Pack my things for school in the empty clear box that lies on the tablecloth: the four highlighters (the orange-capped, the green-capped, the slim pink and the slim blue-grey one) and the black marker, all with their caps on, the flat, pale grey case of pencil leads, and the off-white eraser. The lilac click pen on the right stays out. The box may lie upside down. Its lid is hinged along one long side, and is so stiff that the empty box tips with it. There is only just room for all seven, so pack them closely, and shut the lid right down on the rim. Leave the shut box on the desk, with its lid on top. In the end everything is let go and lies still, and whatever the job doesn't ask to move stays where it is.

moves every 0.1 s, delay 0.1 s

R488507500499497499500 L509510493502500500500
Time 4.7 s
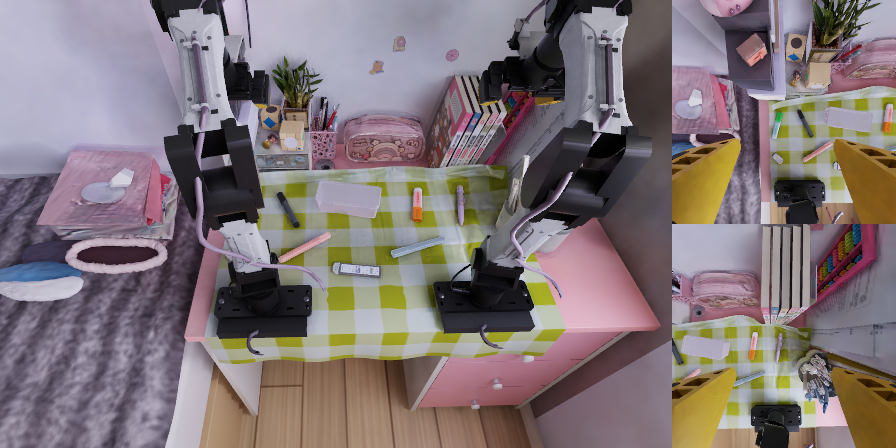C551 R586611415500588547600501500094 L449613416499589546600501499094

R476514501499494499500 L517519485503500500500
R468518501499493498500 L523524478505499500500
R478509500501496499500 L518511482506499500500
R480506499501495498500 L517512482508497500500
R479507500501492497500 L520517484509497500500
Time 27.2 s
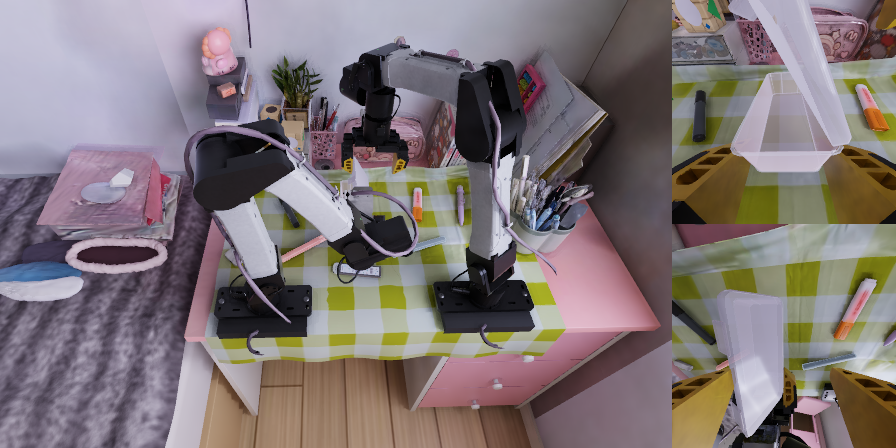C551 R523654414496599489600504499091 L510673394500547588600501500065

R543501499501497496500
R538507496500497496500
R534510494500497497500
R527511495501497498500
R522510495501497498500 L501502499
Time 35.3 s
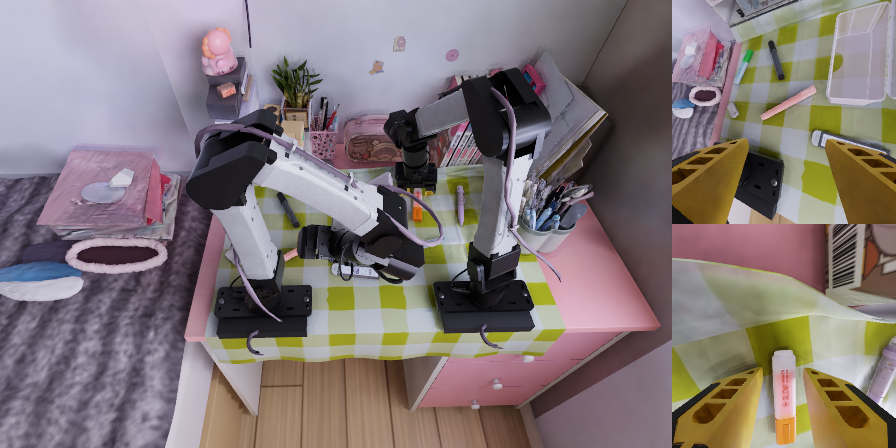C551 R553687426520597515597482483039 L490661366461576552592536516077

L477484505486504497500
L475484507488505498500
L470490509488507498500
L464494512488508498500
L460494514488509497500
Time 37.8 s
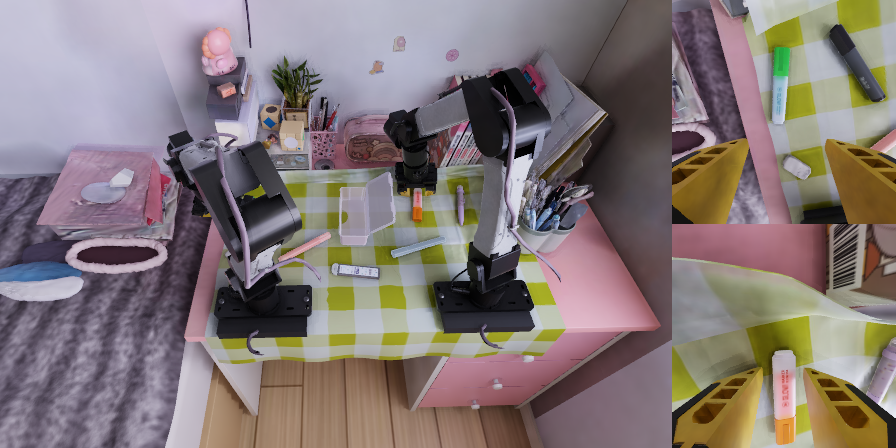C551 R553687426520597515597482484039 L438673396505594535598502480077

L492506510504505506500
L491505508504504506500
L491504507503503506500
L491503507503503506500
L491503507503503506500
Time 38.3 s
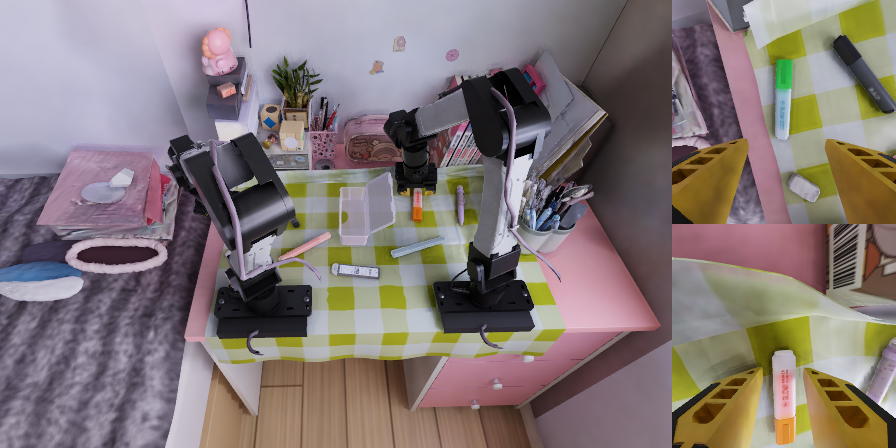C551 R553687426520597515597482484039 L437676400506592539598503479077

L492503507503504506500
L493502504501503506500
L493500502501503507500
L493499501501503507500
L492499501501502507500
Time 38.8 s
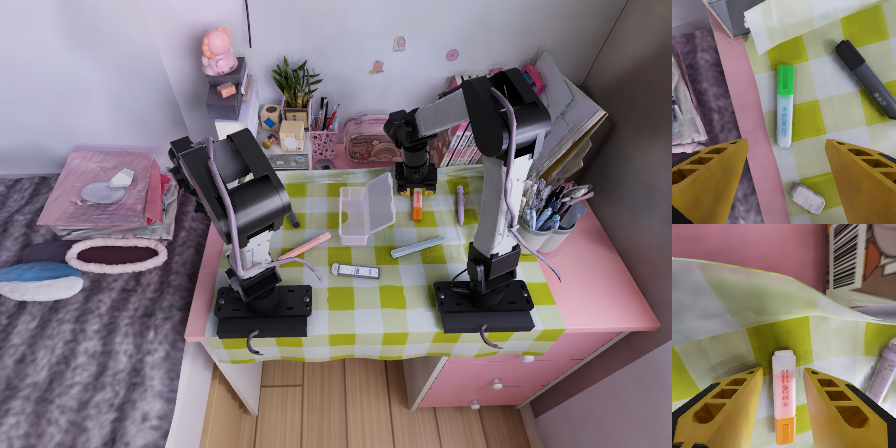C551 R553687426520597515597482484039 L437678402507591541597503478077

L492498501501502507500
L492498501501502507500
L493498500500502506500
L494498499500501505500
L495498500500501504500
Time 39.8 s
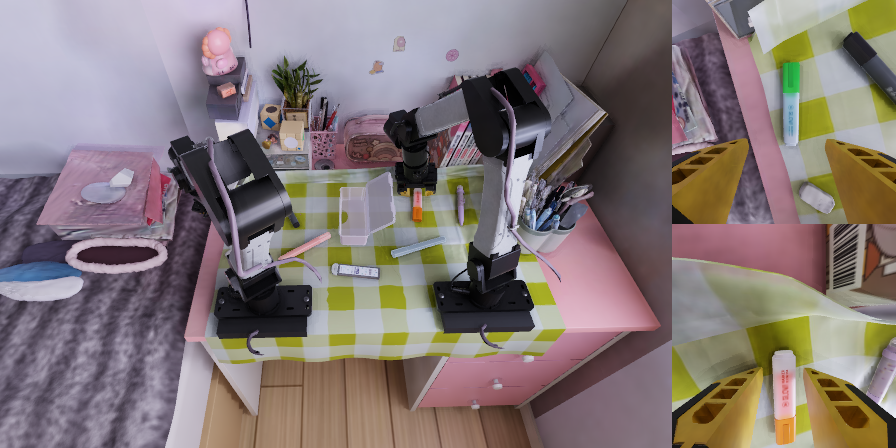C551 R553687426520597515597482484039 L435677402503591541596508475077

R500502500500500500461
R500503501500500500461
R500501500500500500481
R500501500500500500481
R499482500502499500481
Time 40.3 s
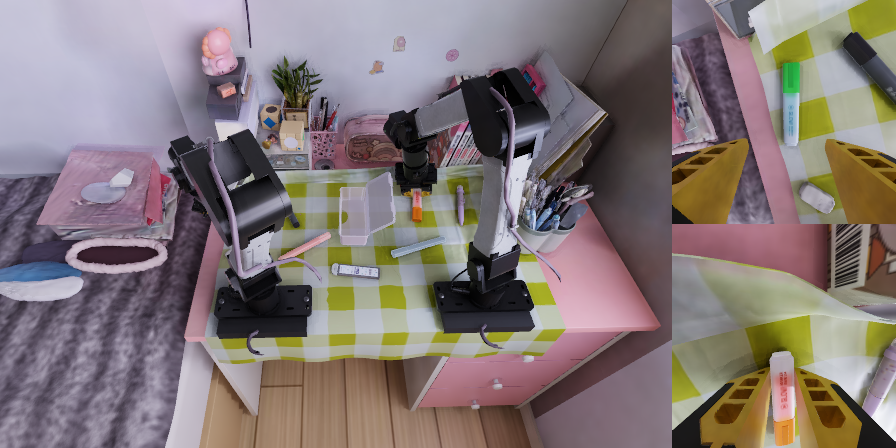C551 R553687426521597514597482484020 L435677402503591541596508475077

R498463499503499500490
R493442501510498502490
R483424511519497505490
R474417512524496506490
R470421507524497505490
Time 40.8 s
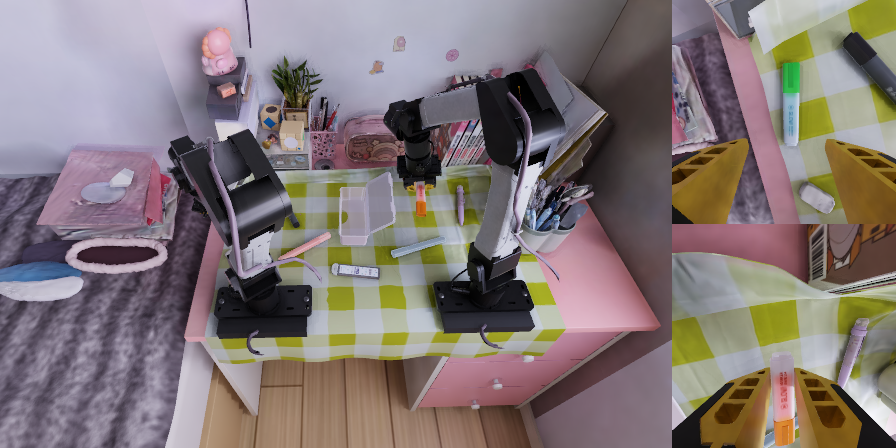C551 R551671422520596520598482488020 L435677402503591541596508475077

R463432499522499504490
R458439495521500504490
R456453494521501505490
R458464494520503506490
R462471493518504506490
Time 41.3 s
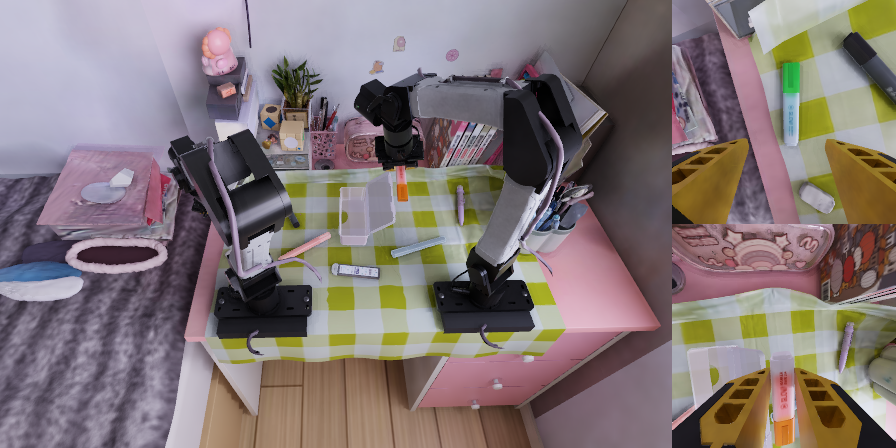C551 R534656417518591538598483494020 L435677402503591541596508475077

R462479495518504507490
R463488495517504506490
R465496496515504506490
R476497498512504504490
R484500500511504504490
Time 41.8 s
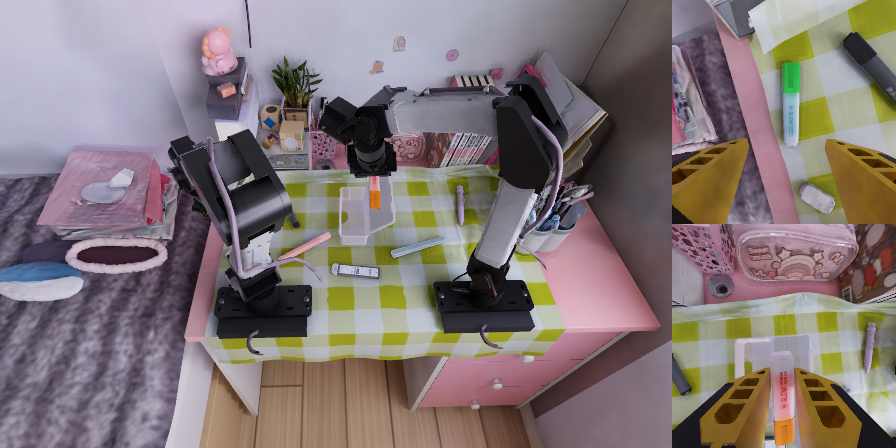C551 R519656413514585551599487494020 L435677402503591541596508475077

R489503502510504504490
R492507500509503503490
R495509498507502501490
R495506498506502502490
R496504499506502502490
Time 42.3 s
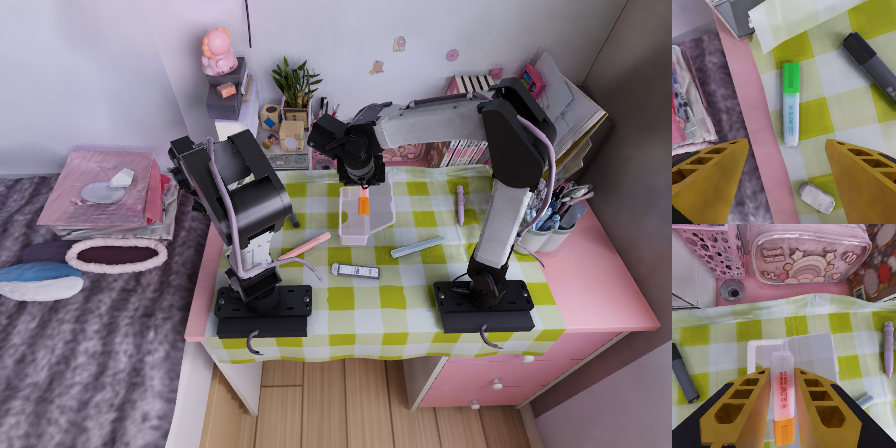C551 R515660412512581558599490493020 L435677402503591541596508475077

R496503500506502502490
R497503499506502502490
R496503499505501502490
R497501499505501502490
R498499500504502502490
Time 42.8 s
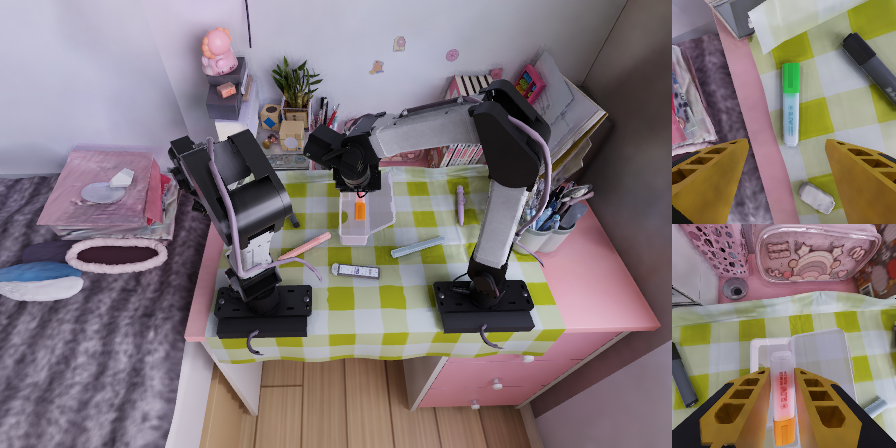C551 R513663412512579560599491493020 L435677402503591541596508475077

R500497500504502501490
R500496501504502502490
R500495501504501502490
R500496501503501502490
R500495500502501502490
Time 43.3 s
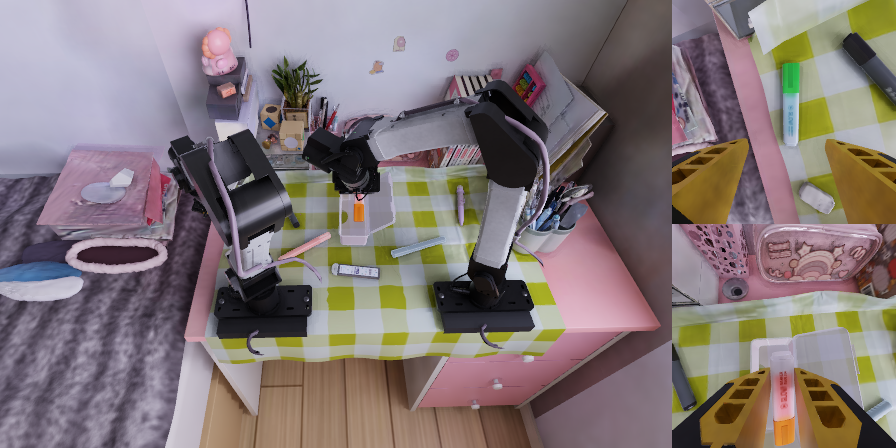C551 R513663412512578561599491492020 L435677402503591541596508475077

R499495500502501502490
R499495500
R500495500
R500496500
R500496500
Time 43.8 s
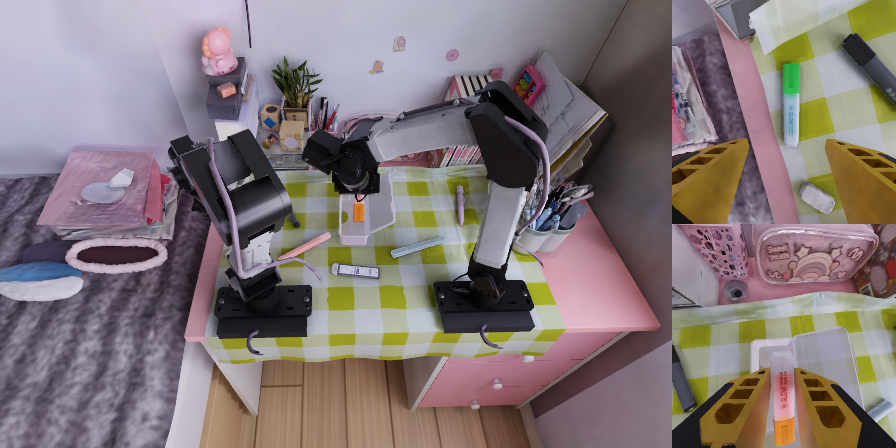C551 R513663412512577562599491491020 L435677402503591541596508475077

R500497501
hold
hold
hold
hold
R499509500498502498490 L502513502497500498463
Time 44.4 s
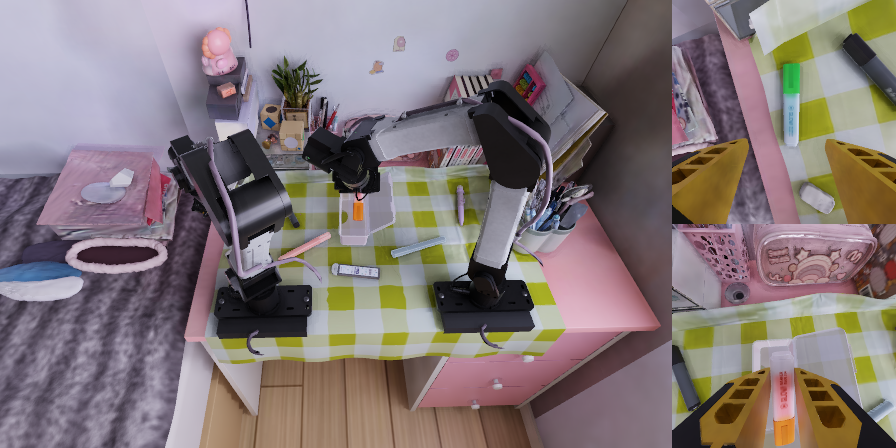C551 R513662412512577563599492491020 L435677402503591541596508475077

R497515499496503497490 L503523503494501496463
R496516499496503497490 L504525501493500495482
R496519500495502496490 L504525498493499495500
R494517501496501497490 L502522499494499496500
R493516501496501497490 L503524497493499496500
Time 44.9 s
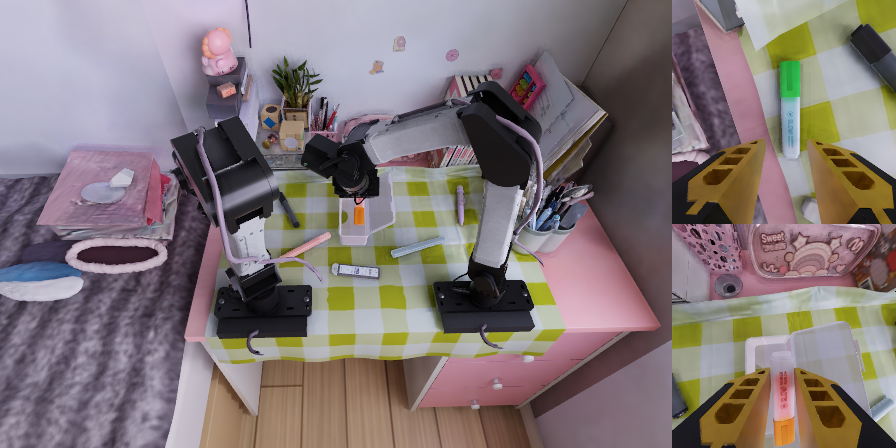C551 R513667411516578560599488489020 L436684404506593537596504473041

R493514501497501497490 L504521497494499496500
R493512502497501498490 L503514497496499497500
R493511501497500498490 L502510496496499498500
R493512501497500498490 L502508496497499499500
R493512501497500498490 L502507496497499499500
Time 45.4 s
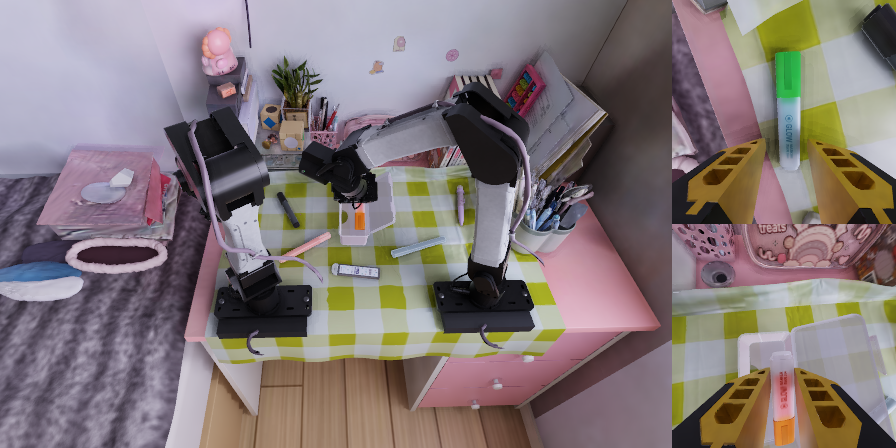C551 R514671411520579558598484489020 L436687404509594534596501473041

R492513502497500498490 L501507496497498499500
R492511502497500498490 L501507496497498499500
R492508502 L501506496
R492505502 L500504496
R492504502 L500503497
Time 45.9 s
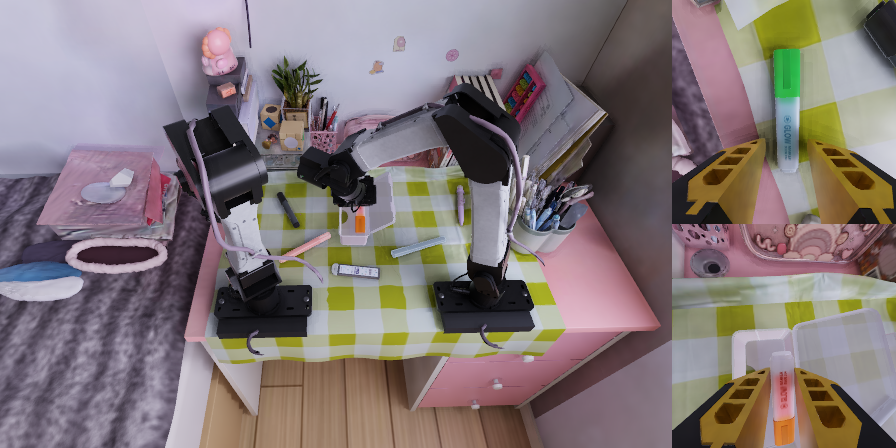C551 R514673411522579557598481489020 L437688404509594533597500474041

R492504502 L500503497
R495504500 L501503497
R498503499 L501502498
L501502498
L502502498
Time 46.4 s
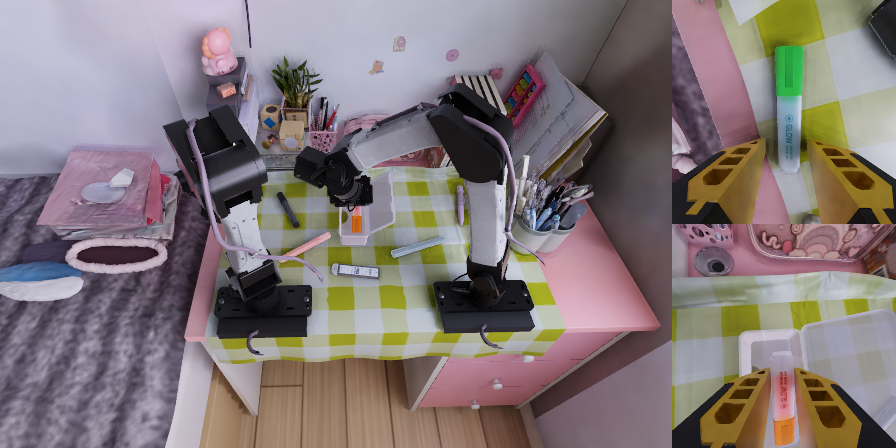C551 R512674412522580556598481489020 L436688404508594532597500474041

L502502498
L502502498
L501501498
L501501498
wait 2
R500500500500500500514 L500501499
R500500500500500500506 L500502499
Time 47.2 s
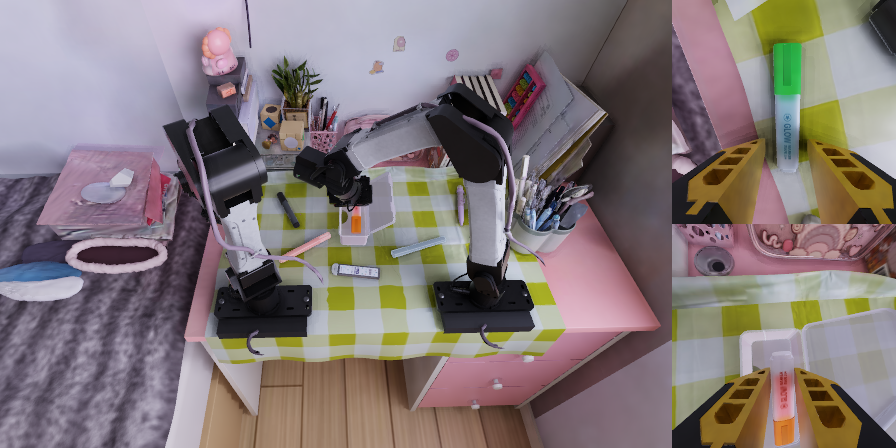C551 R512675412521580556598482489021 L437689403509594532597500474041

R500487500501500502500 L500502499
R501473500503500504500 L501502499
R504461498501505508500 L501502498
R506449496500510512500 L501502498
R502458498501509513500 L501502498
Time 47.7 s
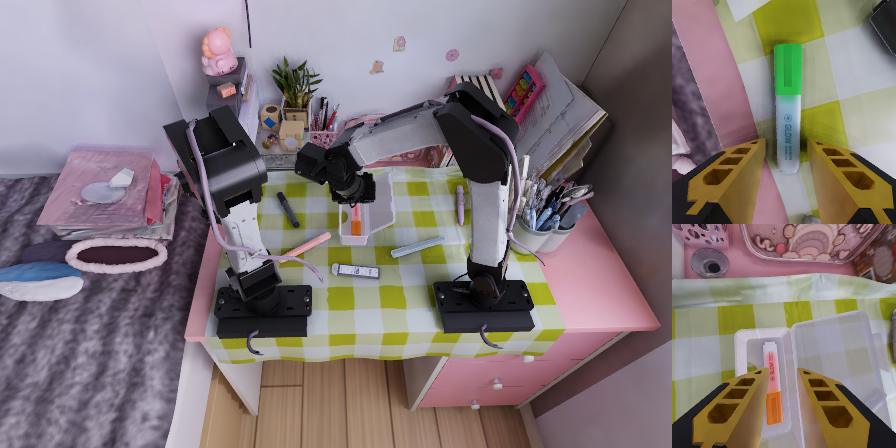C551 R514667410524581554597481487026 L436689404508594532597500474041

R507468495500513514500 L501502498
R518475490497517513500 L501502498
R525479486495521516500 L501502498
R526480486496523519500 L501502498
R529488483495523518500 L501502498
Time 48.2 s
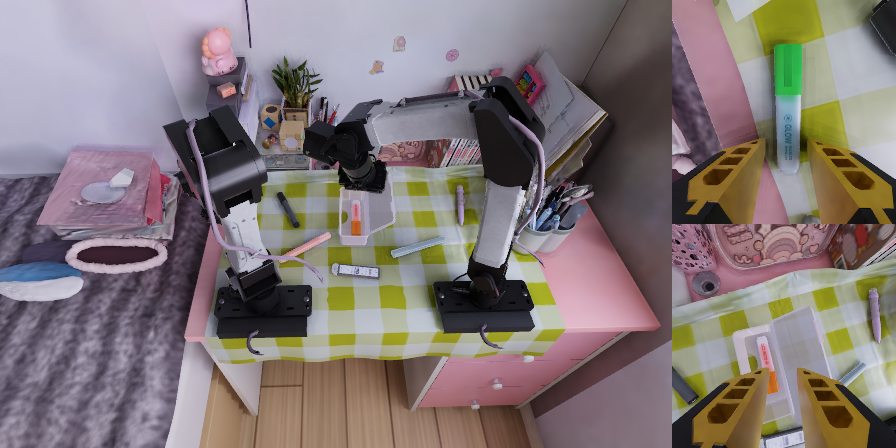C551 R519657406520586547595495468026 L436689404508594532597500474041

R535499479493523516500 L501502498
R537508476492523514500 L501502498
R537511476491523514500 L501502498
R535513476491523514500 L501502499
R535515476491523514500 L501502498
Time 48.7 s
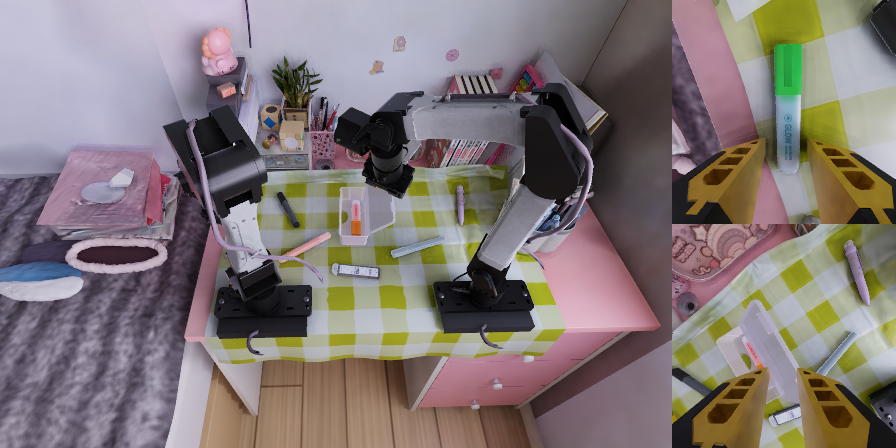C551 R532657399515593534582508443026 L436689404508594532597500474041

R533518476491522513500 L501502498
R532520476491522513500 L501502498
R529523478492522514500 L501502498
R527524478492521515500 L501502498
R517518484494515511500 L501502498
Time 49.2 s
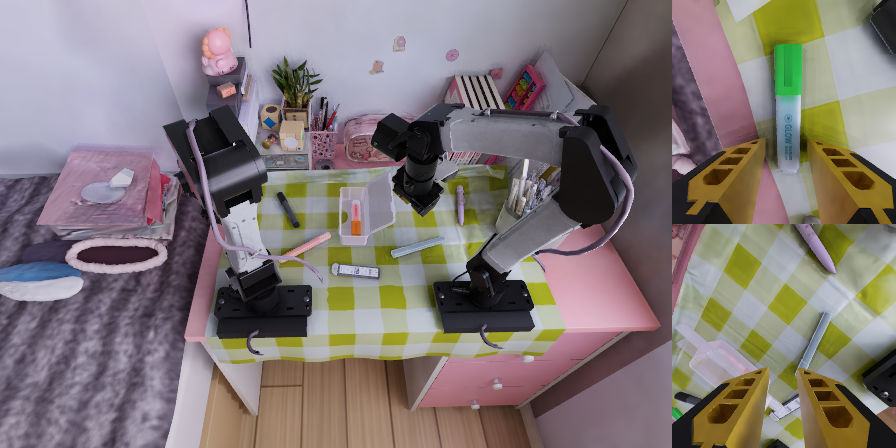C551 R545663391508597522560513421026 L436689404508594532597500474041

R514518485494513510500 L501502498
R512520487494512509500 L501502498
R515521486494513508500 L501502498
R510516489495509507500 L501502498
R506515491496507506500 L501502498
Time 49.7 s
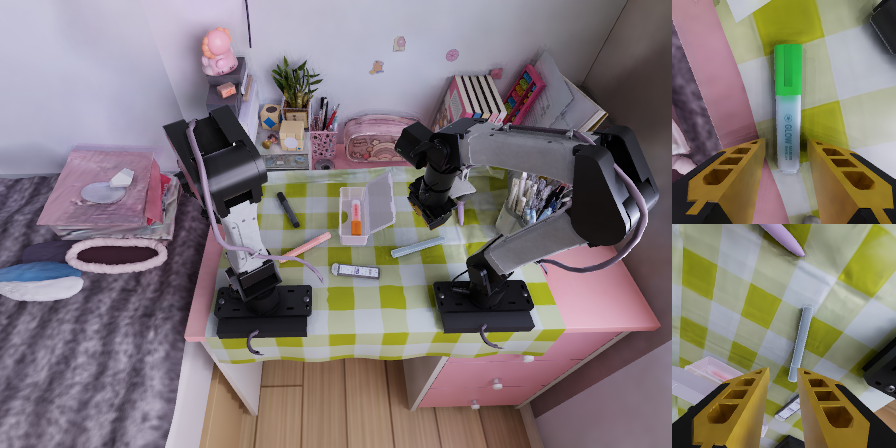C551 R550669388502599515545513411026 L436689404508594532597500474041

R505515493497507506500 L501502498
R506516492497507505500 L501502498
R506515492497507505500 L501502498
R505514493497506505500 L501502498
R505513493497506505500 L501502498
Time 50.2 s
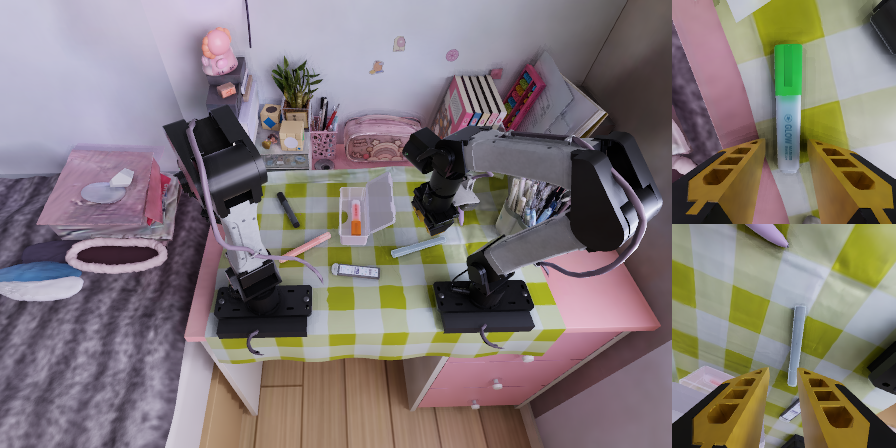C551 R551673387497599513537513408026 L436689404508594532597500474041

R505513493497506505500 L501502498
R504511493498504504500 L501502498
R503509494498503503500 L501502498
R503507495 L501502498
R503506495 L501502498
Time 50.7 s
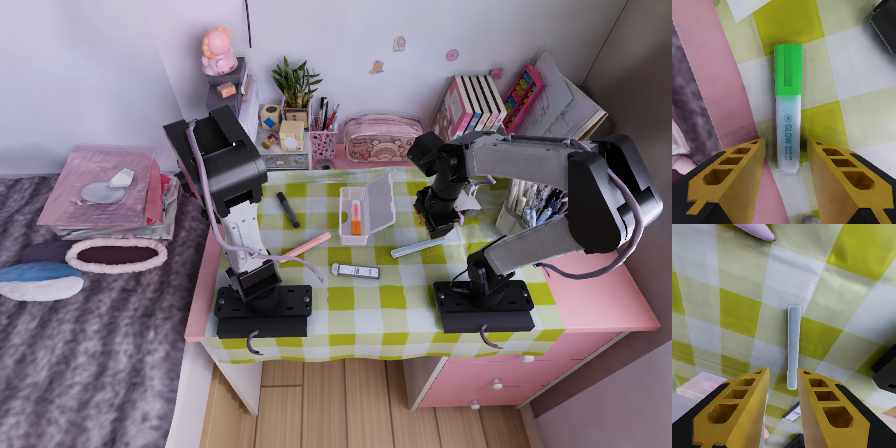C551 R551675386495599511533512406026 L436689404508594533597500474041

R503506495 L501502498
R503506495 L501502498
R502504496 L501502498
R501502498 L501502498
L501502498
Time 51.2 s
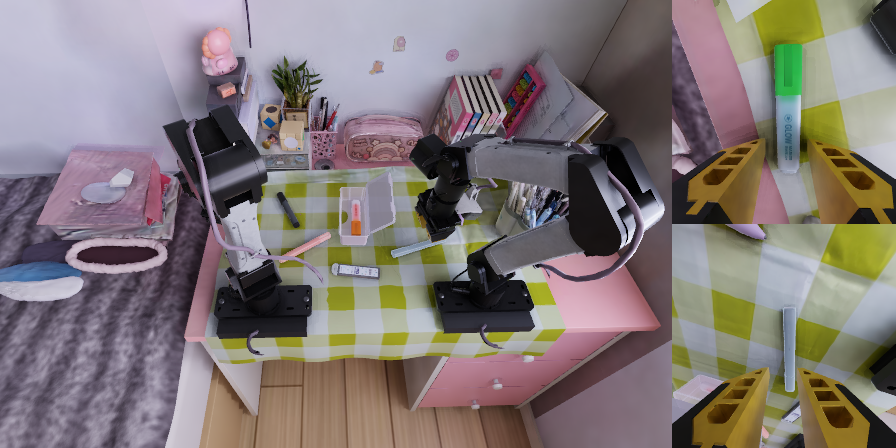C551 R552676385494599510531511406026 L436689404508594533597500474041

L501502498
L501502498
L501502498
L501502498500500499460
L501502498500501499460
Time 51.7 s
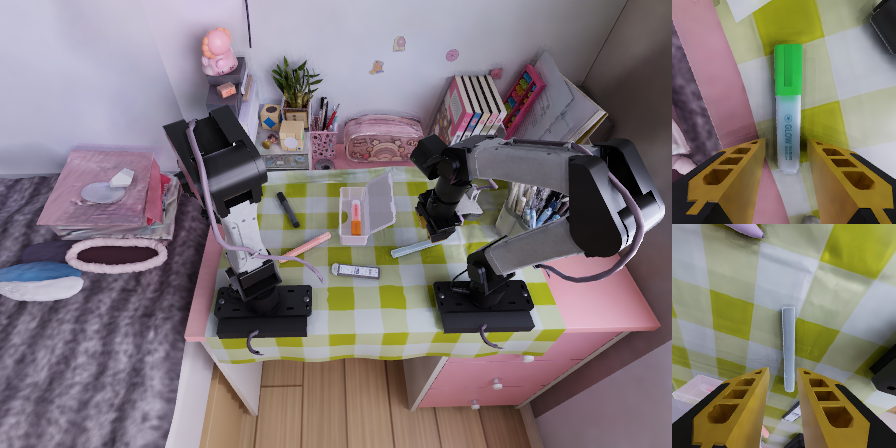C551 R552676385494599510531511406026 L436689404508594533597500474020

L501502498499500499481
L501501497499500499481
L501501497499500499481
L511490496
L521479496497499499490
L531472497497498500490
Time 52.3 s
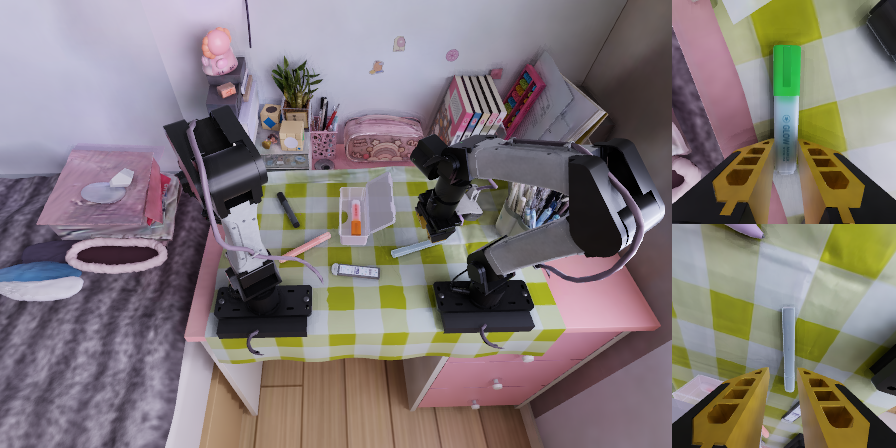C551 R552676385494599510531512406026 L440688402511595529596497473020

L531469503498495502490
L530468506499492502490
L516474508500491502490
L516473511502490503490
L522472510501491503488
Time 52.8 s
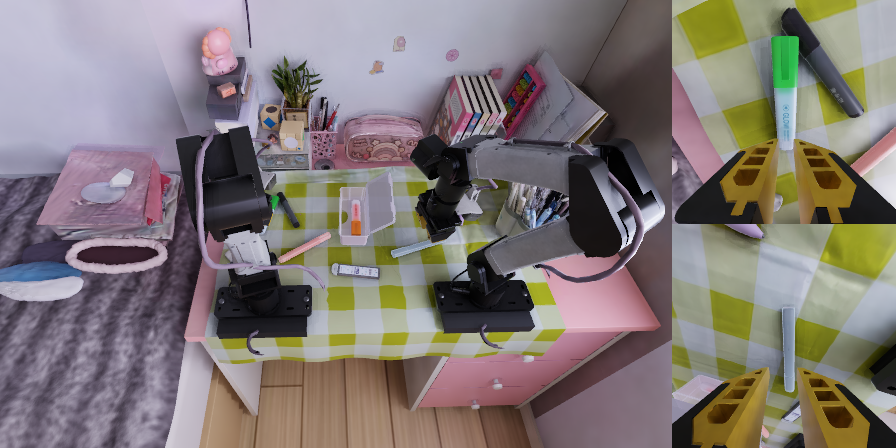C551 R552676385494599510531512406026 L454682399511597521597495475000

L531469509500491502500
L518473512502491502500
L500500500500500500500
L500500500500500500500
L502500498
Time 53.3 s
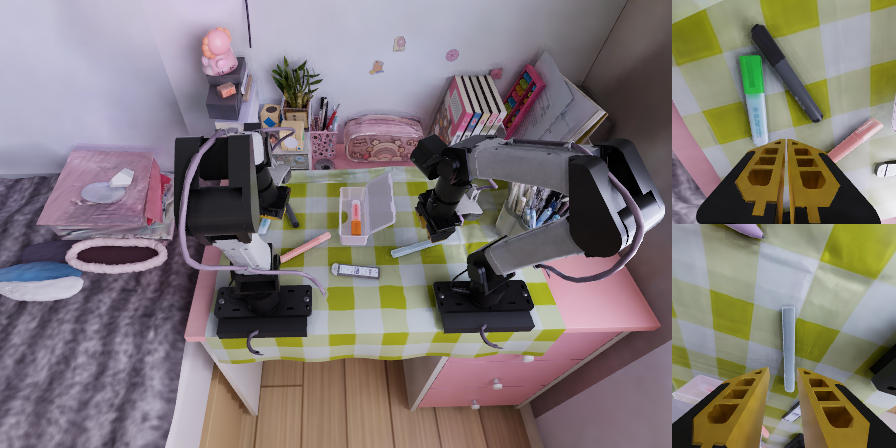C551 R552676385494599510531512406026 L462680398510598515597494477000

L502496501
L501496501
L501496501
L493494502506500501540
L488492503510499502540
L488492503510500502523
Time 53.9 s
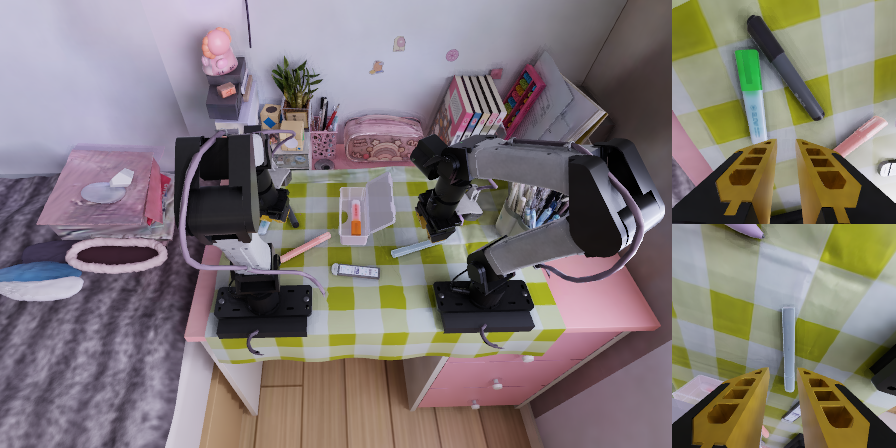C551 R552676385494599510531512406026 L462680398509598518597495477039

L487491504512500502500
L487492504513500502500
L488492503513500502500
L492493503510501502500
L493493503509502502500
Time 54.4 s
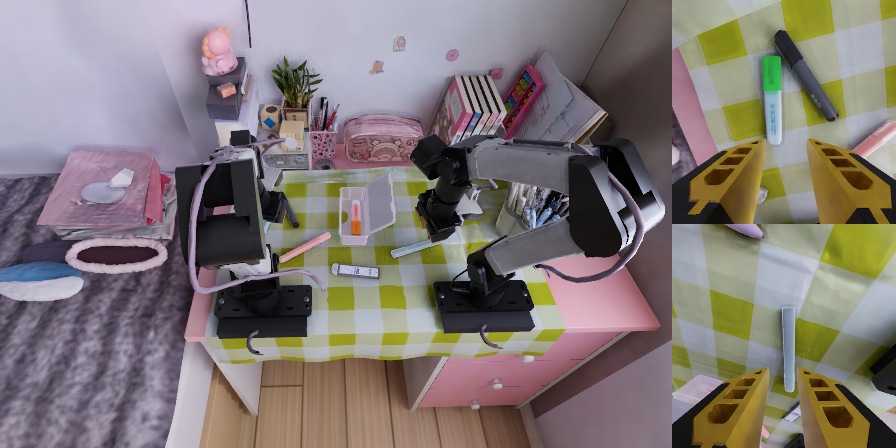C551 R552676385494599510531512406026 L457678398506595531598500479040

L492493503510501502500
L490492504512501502500
L491492503512501501500
L495494502508502501500
L498495502505502501500
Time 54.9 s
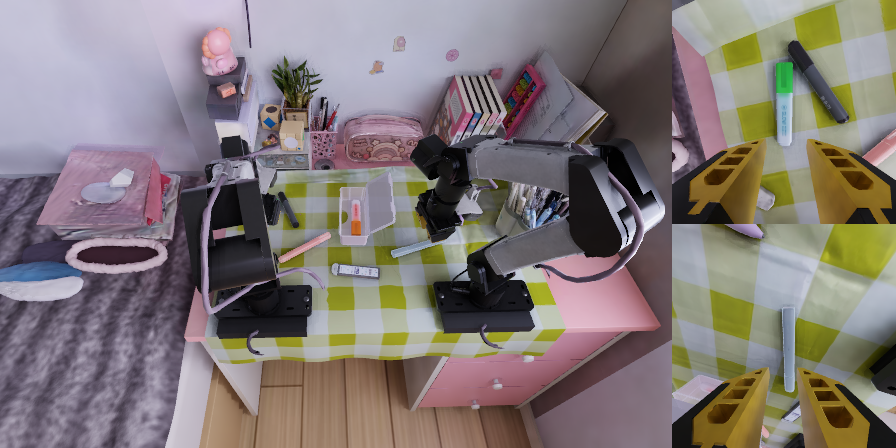C551 R552676385494599510531512406026 L454677398504591540598504481040

L499495503504502500500
L499495503504502500500
L499494504504502500500
L499494503504501501500
L499495503503501501500
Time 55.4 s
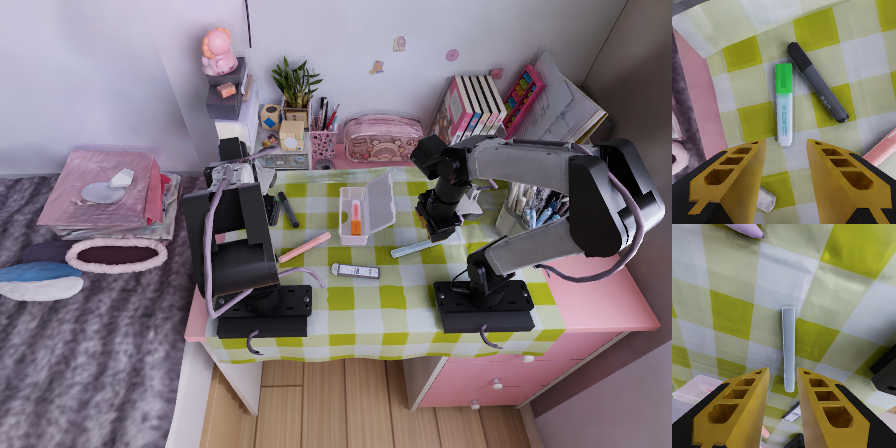C551 R552676385494599510531512406026 L454677399505591542598504479040

L499497502
hold
hold
hold
hold
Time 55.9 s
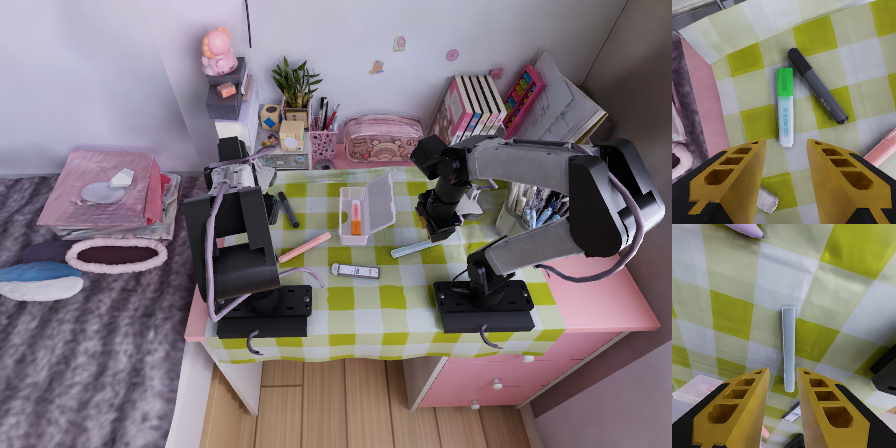C551 R552676385494599510531512406026 L454676399505590543598505479040

L499509502498499499500
L497517503497499499500
L499518499495499498500
L500520495493499498500
L500518498494500498500
L500519498493499498500
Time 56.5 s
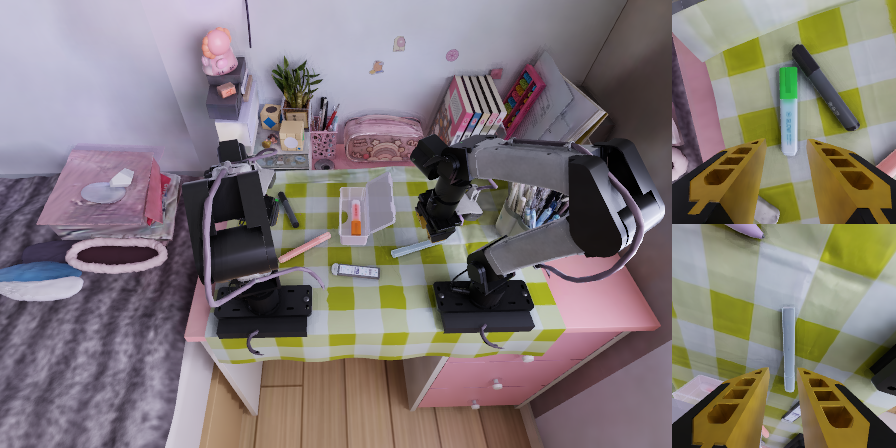C551 R552676385494599510531512406026 L453681401505591542598504480040

L501515497494500499500
L501512497495500499500
L501512497495500499500
L502513497495500499500
L502513497494500499500
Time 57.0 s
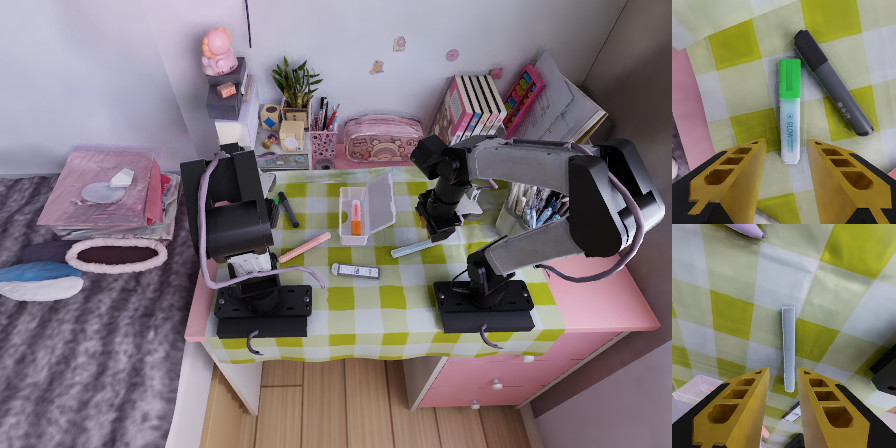C551 R552676385494599510531512406026 L453685401506593537598502480040

L502513497494500499500
L501511497495499499500
L501506498497499500500
L501504498
L500504498
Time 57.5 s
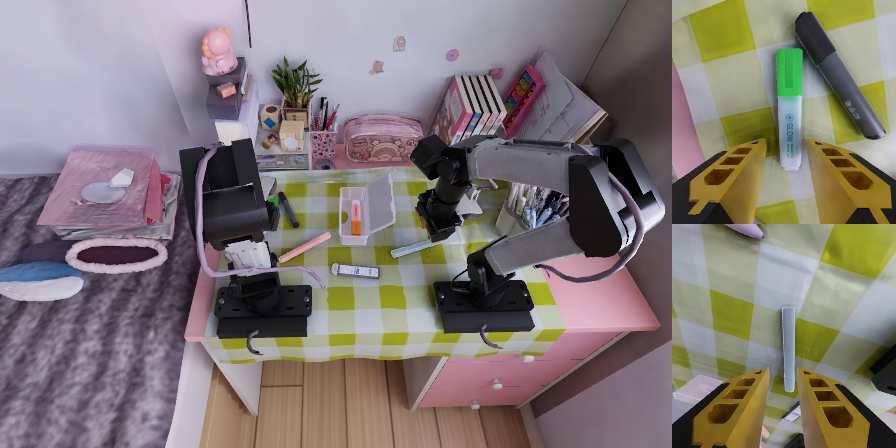C551 R552676385494599510531512406026 L453688401507594534598500480040

L500504498
L500504498
L500503498
L500502499
hold
hold
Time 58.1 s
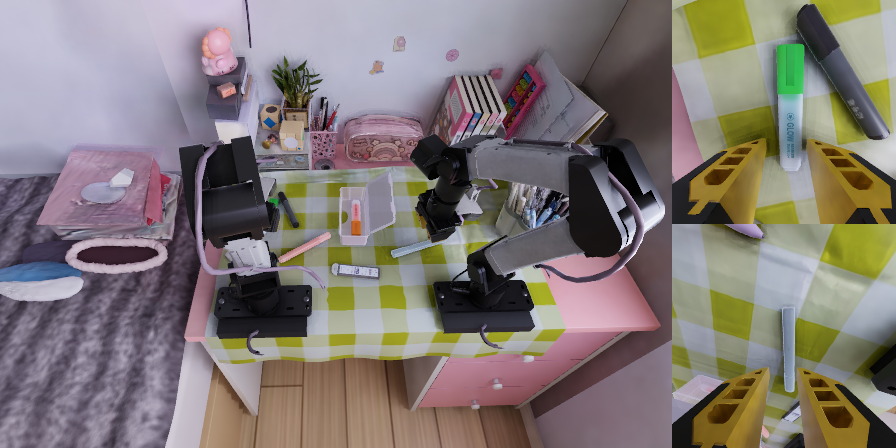C551 R552676385494599510531512406026 L453689401506594533598500480040

hold
hold
hold
L500500500500500499460
L500500500500500499460
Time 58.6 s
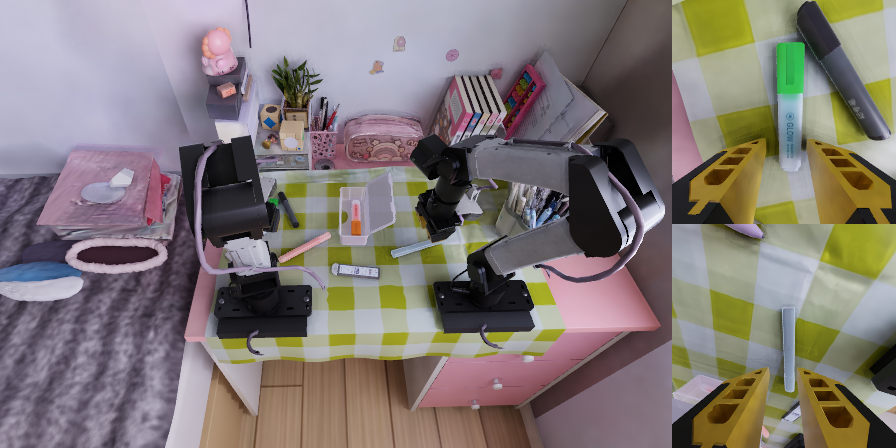C551 R552676385494599510531512406026 L453689401506594532598500481020

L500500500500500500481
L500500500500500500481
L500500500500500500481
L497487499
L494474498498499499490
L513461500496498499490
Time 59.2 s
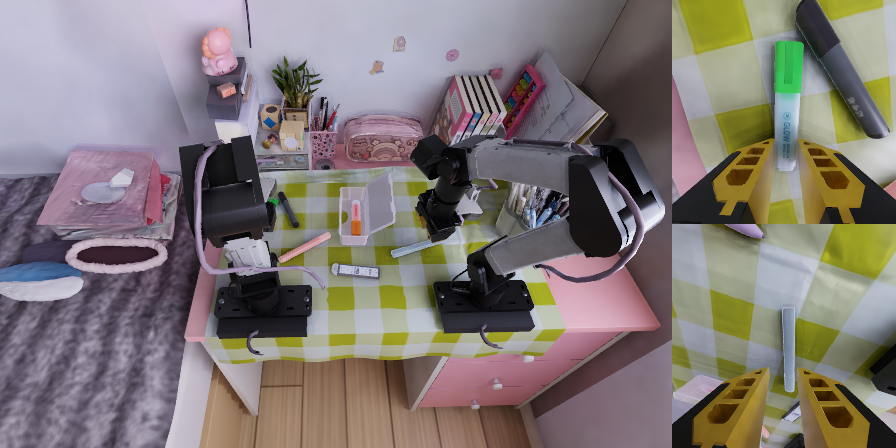C551 R552676385494599510531512406026 L454688397508596526598497481020

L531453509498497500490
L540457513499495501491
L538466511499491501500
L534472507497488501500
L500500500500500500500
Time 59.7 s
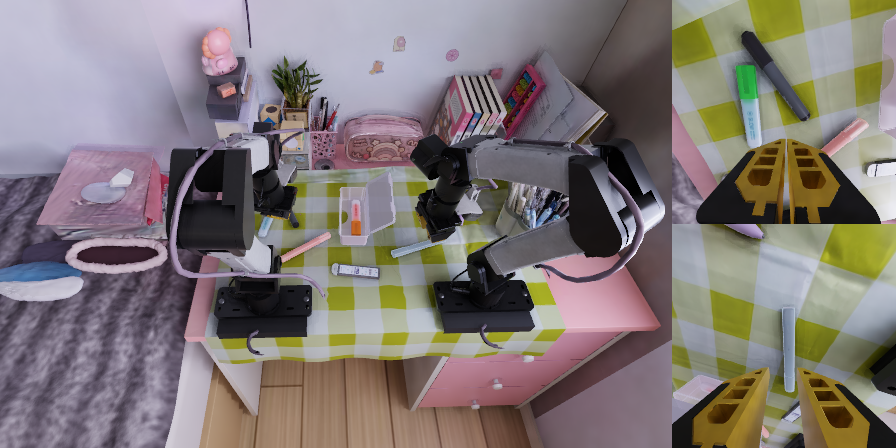C551 R552676385494599510531512406026 L469675398508598518598495479000

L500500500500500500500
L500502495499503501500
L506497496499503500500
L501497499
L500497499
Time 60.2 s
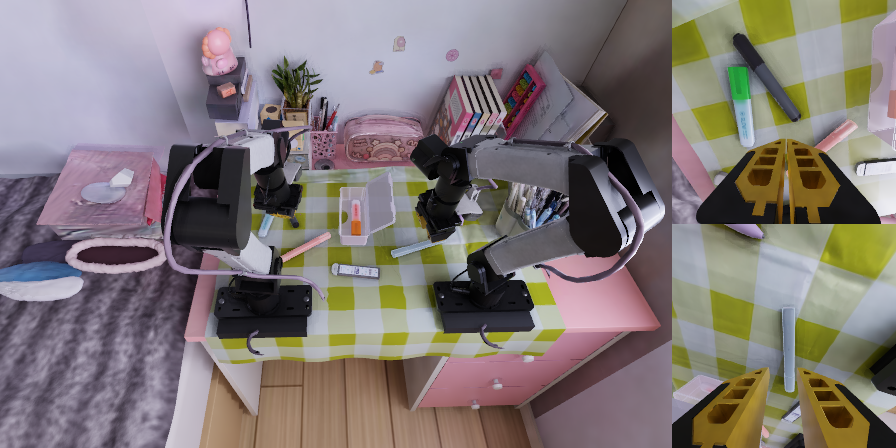C551 R552676385494599510531512406026 L469676398508598518598495480000

L501497499
L489499500502501502540
L479500503504501503540
L474501502504501503523
L481501501504502503500
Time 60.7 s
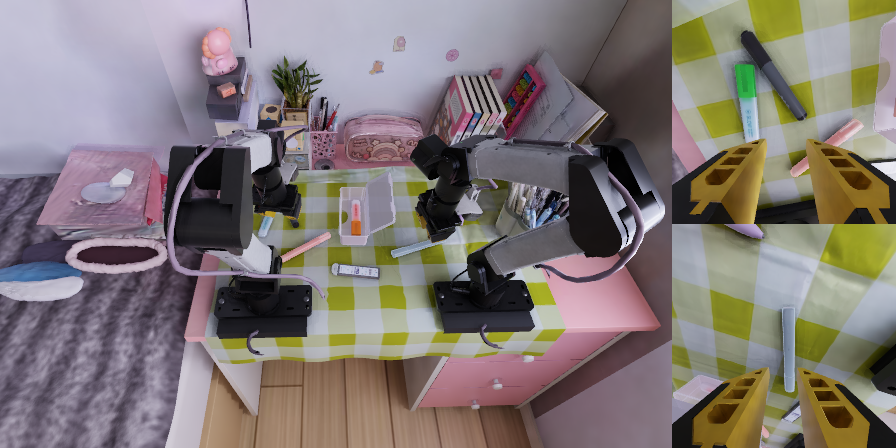C551 R552676385494599510531512406026 L465676398507598519598497481039

L484501501504504503500
L485501502505504503500
L484501502505503504500
L487501501505503503500
L488501500504502503500
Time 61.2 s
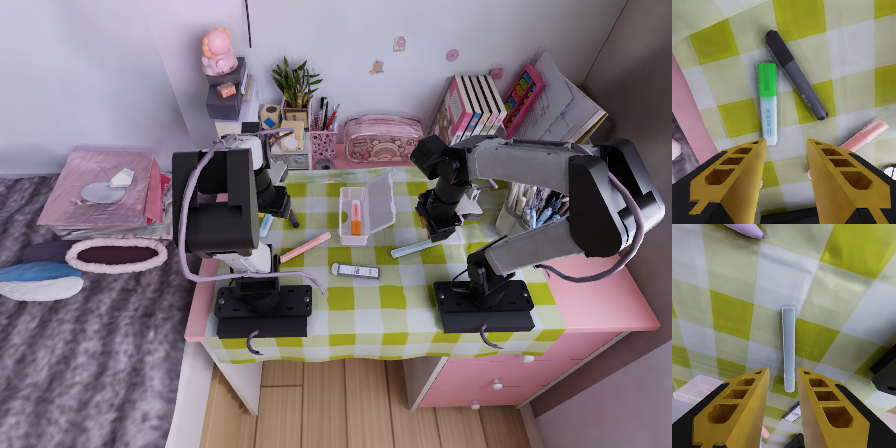C551 R552676385494599510531512406026 L460676399505597523598500480039

L487501500504502503500
L488501501504502503500
L488501501504502503500
L491501500503502503500
L494500500502502502500
